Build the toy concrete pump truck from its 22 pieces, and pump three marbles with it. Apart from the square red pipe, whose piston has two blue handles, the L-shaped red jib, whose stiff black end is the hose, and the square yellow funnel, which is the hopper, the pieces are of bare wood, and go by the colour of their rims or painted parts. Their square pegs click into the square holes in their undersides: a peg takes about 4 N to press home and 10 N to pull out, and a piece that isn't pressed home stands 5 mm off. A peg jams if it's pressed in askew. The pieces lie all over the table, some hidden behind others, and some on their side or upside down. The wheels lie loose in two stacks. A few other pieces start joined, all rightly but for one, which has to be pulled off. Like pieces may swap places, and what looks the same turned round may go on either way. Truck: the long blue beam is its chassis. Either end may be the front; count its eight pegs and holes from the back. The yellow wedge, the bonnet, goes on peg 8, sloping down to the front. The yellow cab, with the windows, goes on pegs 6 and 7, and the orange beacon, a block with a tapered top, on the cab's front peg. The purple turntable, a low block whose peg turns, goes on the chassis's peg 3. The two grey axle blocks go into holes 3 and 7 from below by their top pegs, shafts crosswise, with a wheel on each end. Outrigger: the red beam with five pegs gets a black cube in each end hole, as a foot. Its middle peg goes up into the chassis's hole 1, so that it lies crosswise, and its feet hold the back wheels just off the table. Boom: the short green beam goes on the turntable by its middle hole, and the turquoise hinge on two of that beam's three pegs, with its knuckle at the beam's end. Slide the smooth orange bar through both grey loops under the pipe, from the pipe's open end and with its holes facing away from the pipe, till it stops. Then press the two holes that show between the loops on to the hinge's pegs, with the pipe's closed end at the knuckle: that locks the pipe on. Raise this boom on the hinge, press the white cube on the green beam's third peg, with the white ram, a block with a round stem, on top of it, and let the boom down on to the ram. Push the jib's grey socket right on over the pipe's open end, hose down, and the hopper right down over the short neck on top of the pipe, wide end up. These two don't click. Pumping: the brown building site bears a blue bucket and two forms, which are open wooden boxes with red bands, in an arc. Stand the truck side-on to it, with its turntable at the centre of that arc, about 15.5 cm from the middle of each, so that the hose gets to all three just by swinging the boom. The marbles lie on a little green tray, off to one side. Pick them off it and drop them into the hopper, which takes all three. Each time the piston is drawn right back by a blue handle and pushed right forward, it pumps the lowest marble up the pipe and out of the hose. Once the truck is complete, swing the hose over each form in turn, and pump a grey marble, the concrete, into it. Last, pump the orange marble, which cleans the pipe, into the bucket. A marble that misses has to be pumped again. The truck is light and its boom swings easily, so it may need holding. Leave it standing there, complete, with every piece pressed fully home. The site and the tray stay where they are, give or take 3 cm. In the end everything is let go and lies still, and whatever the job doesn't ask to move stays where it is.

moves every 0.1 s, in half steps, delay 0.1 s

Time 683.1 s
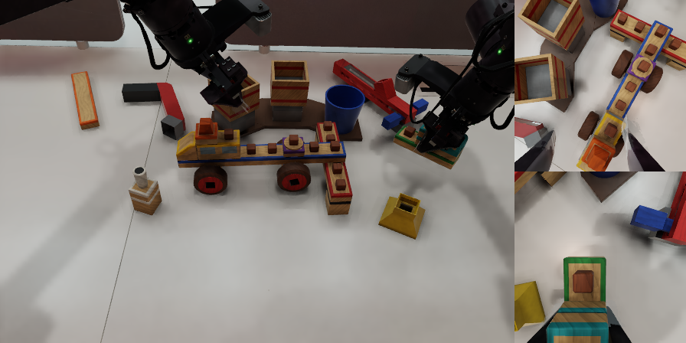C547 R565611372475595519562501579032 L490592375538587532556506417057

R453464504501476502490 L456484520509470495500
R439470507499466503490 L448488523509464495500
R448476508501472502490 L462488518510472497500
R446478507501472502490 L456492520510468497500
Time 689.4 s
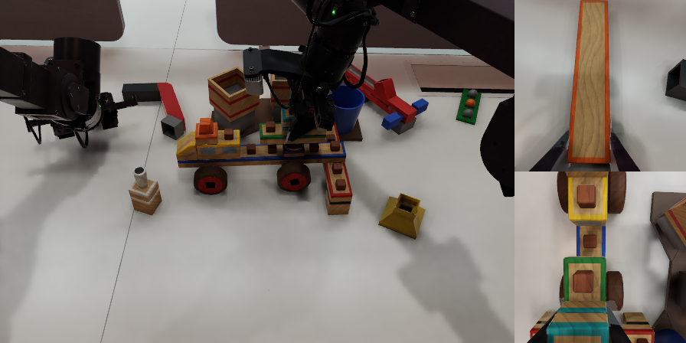C547 R514607369470595496497503600032 L427630401474571565593501536031

R505496503 L502502499499500498469
R504496501
R502496499
hold
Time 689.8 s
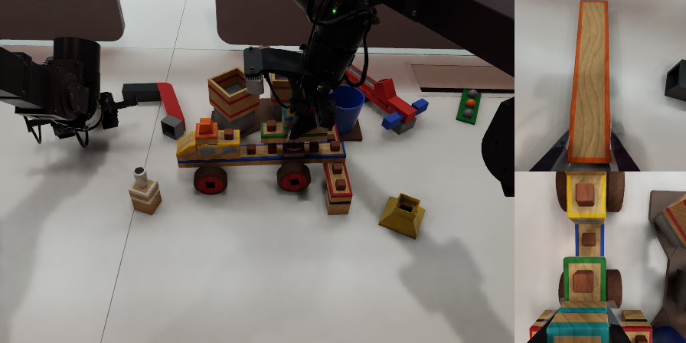C547 R515606369470595497497502600032 L427630401474571565593501536031

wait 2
R502502499
R502504499
R502504499
hold
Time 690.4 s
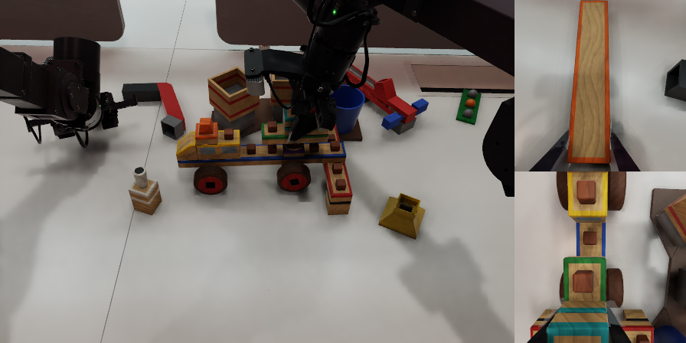C547 R515607368471596497497503600032 L427630401474571565593501536031

R501504502
R501506502
R499506504
R499508504
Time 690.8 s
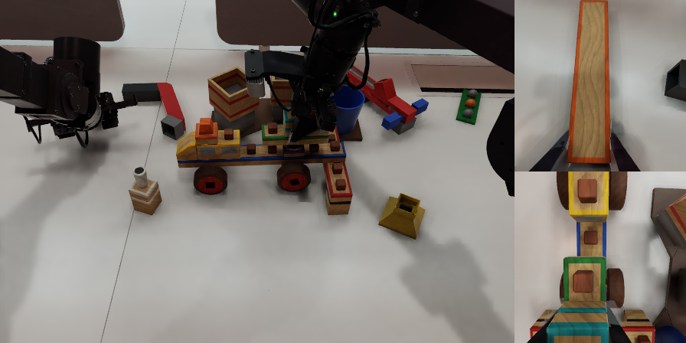C547 R515607368471596497497502600032 L427630401474571565593501536031

R501510502
R501512502
R500510500
R500508500
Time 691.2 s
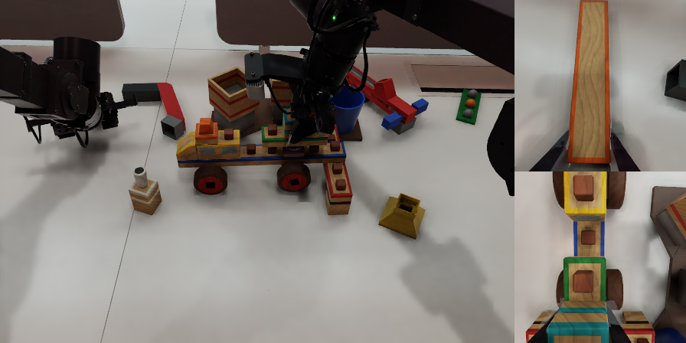C547 R515608369471596498498502600032 L427630401474571565593501536031

R502510499
R502512499
R502514499497500499490
R502516499
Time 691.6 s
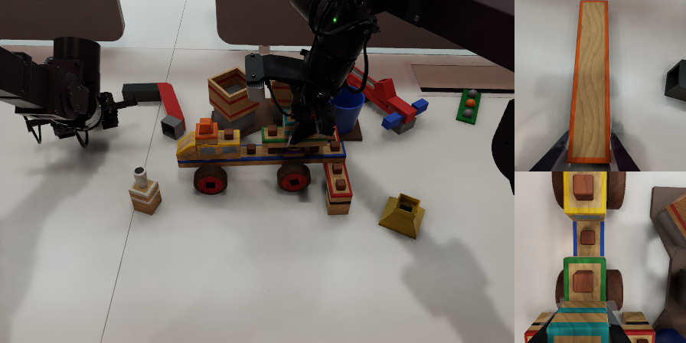C547 R515608369470595499498501600032 L427630401474571565593501536031

R502518499
R502520499497500497490
R503520501
R504522501
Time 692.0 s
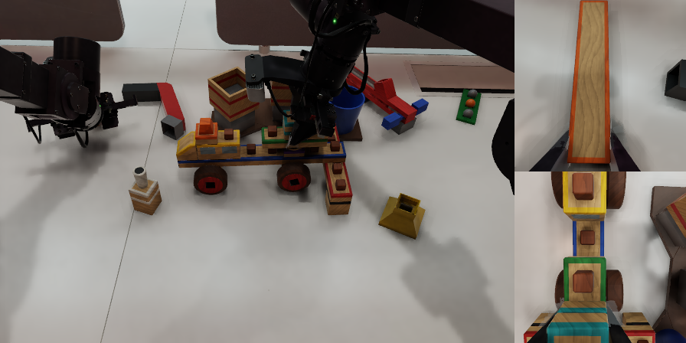C547 R515609369470596498498501600032 L427630401474571565593501536031

R504520499
R502520499
R503516501
R503516501
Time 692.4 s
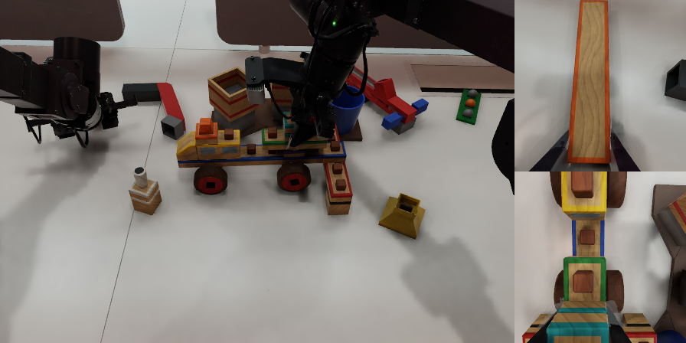C547 R515610369470596498498501600032 L427630401474572565593501536031

R502516499
R502516499
R503514501
R503514501
R502514499
R502514499
R503514501
R503514501
R502510499 L500472494
R502506499 L500446487
R500504500 L503426478501504502490
R500502500 L505416477507506502490
R500500500 L507420475507508502490
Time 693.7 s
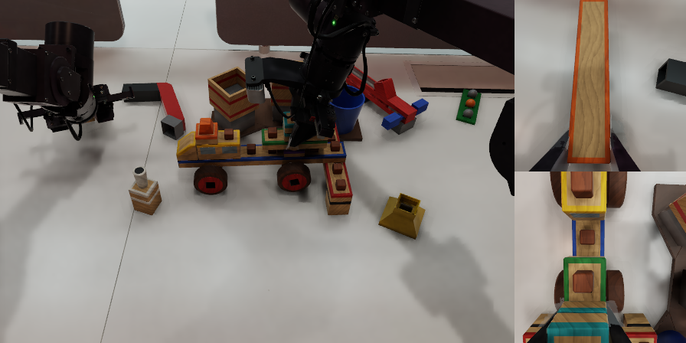C547 R515610369471596497498502600032 L428620397476573564594500535031

R500502500501500497520 L515436462505514503490
R500502500501500497520 L523448448504518501490
R500500500499500498516 L529454445504522501490
R504480501 L531458444505524503490
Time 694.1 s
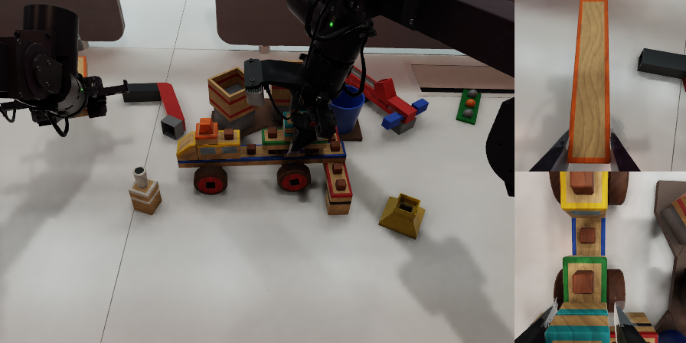C547 R515610369472596498497502600050 L432612386483573566597500525031

R510462499 L531462444505524503490
R514452498 L532466444505526503490
R527456504501508502500 L530466442507526502490
R537460511499516504500 L532466442507526502490
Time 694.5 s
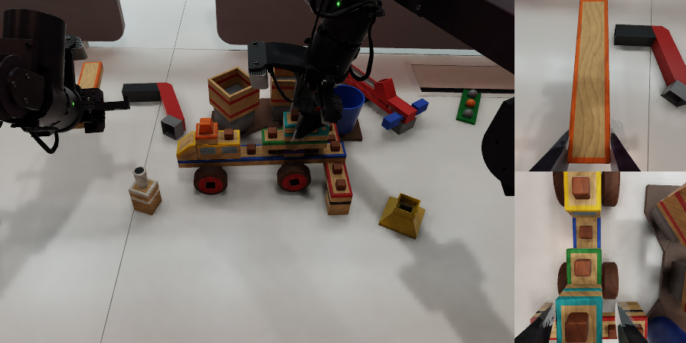C547 R517603370472596498499501600050 L438607374494573568600499509031

R541454518502522508500 L532468442507526502490
R538460521503524510500 L532470442504526501490
R533474523505526509500 L534470441504526501490
R529486524503528510500 L534470441504526501490
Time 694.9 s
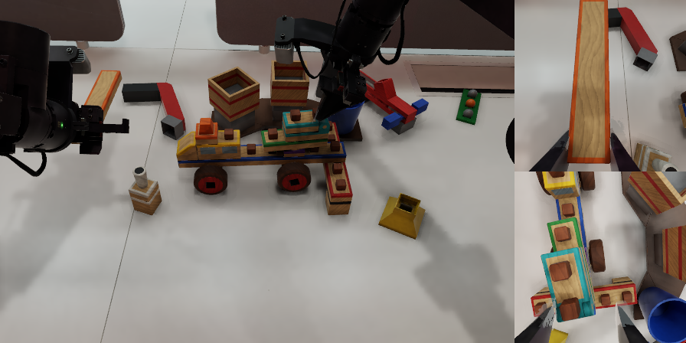C547 R526598374470595504515500599050 L444602361505572569600499493031

R529488526506528511500 L536474440504526501490
R530486528506528513500 L538478440504528501490
R529486531508528512500 L540480441504528501490
R529486531506528511500 L545484444504528501490
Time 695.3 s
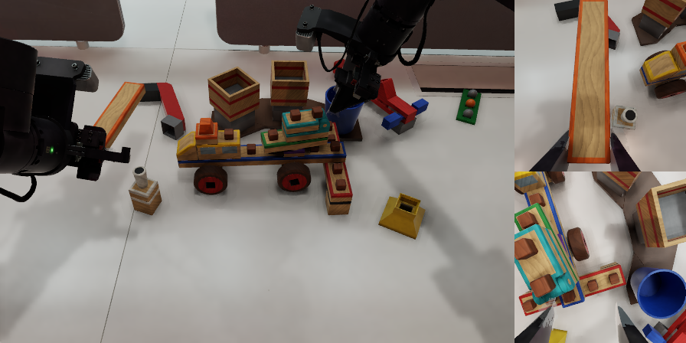C547 R533598378467594512532499595050 L451599348518572567597499476031

R528486529506528511500 L548490447504530501490
R527488527506528511500 L549494449504528501490
R528486529508528512500 L553498454504528501490
R529486531508528512500 L558502457506528500490
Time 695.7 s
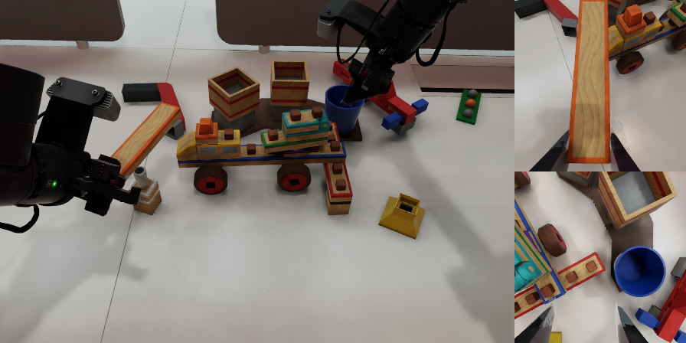C547 R539598383467592520549499587050 L461599337530572562591499458031

R529486531507528510500 L554502460506528500490
R531486530507528510500 L555502462506526500490
R533486531507528510500 L557502461506526500490
R531486532507528510500 L556504463506526498490
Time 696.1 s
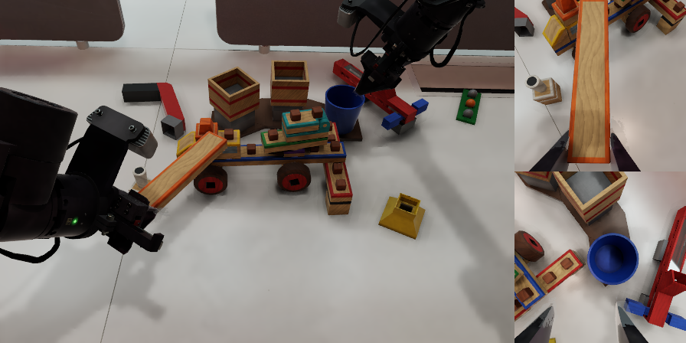C547 R545598388466590528564500577050 L472602327541573555580499440031

R534492535507528510500 L554502466506524498490
R539498538507530508500 L558500465507524496490
R540500540509528508500 L559500467507524496490
R539516544508522506500 L557500467507524496490
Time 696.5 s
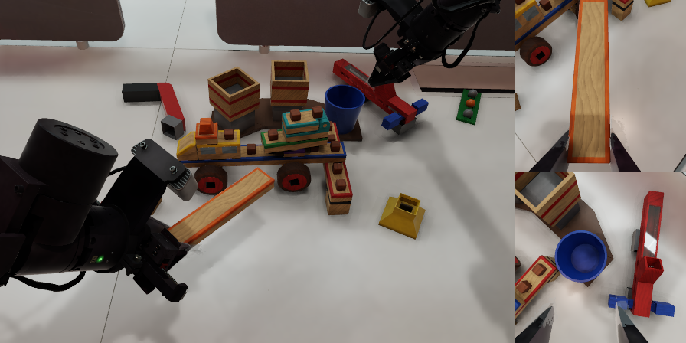C547 R552599394468588536577501564050 L482604318551573545568499426031

R540530546506518506500 L559498467507524496490
R537540545504514505500 L557498469507522496490
R522528531503508503500 L539494485506512494490
R512520525505504503500 L520490502506504494490
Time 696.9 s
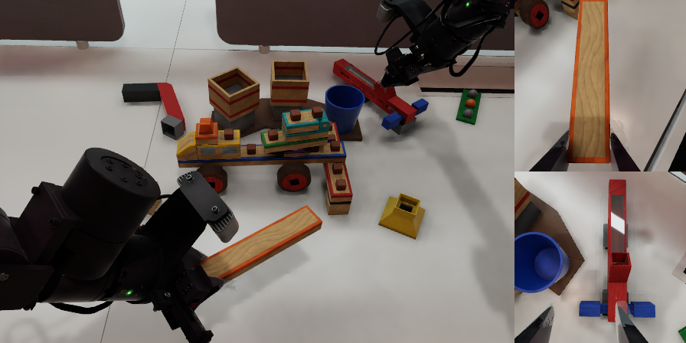C547 R560607401471587540583502556050 L492606310557573537555499417031

R508520525 L509488510506498494490
R512524524 L507488508507498496490
R512520519 L505488509507498496490
R507512517 L505488509505498496490
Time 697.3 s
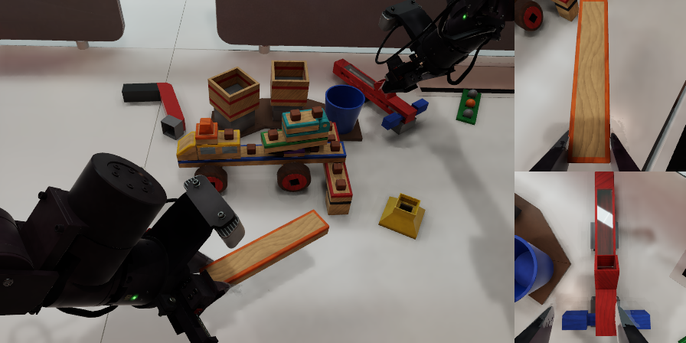C547 R562612404471587541584502555050 L492606310558573537555499417031

R504506518 L507490508505498496490
R501504516 L506490506
R502502514 L504492505
R502502514 L501496504
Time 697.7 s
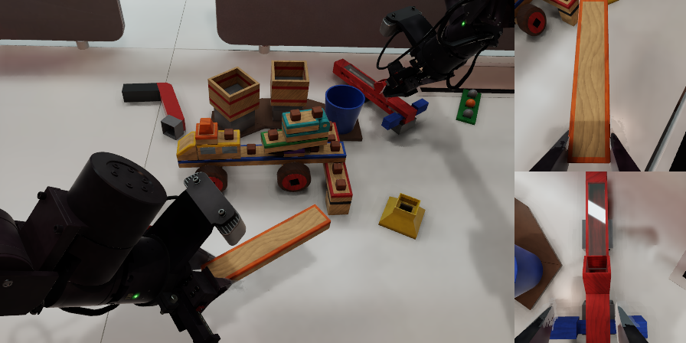C547 R563615405471587541584502555050 L492605311558571539556500417031

R505502515 L503496501
R502500512
R499494511
R499492509
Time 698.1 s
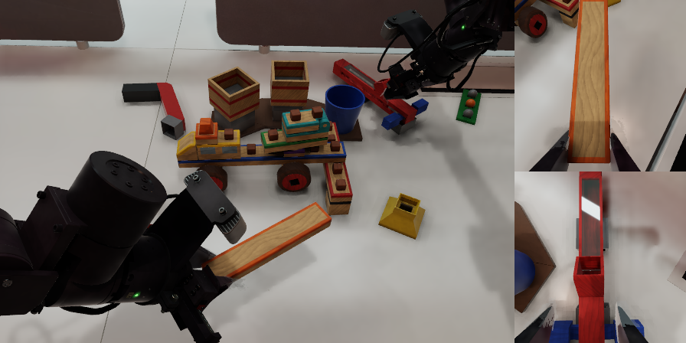C547 R564616407471586541584502555050 L493605311558571540556500417031

R498492507
R497492505
R497494505
R497494505
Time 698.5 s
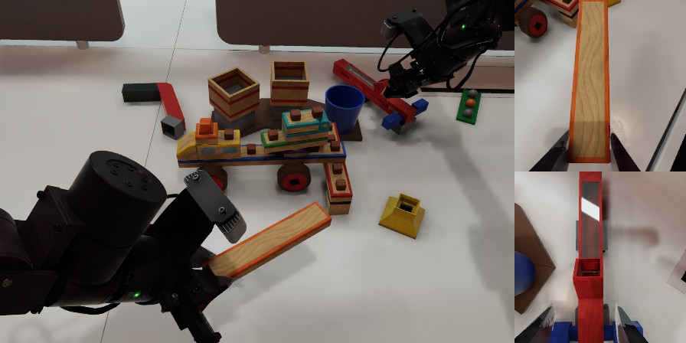C547 R563616407470586542583502555050 L493605311558571540556500417031

R499494504
R501496502
hold
hold
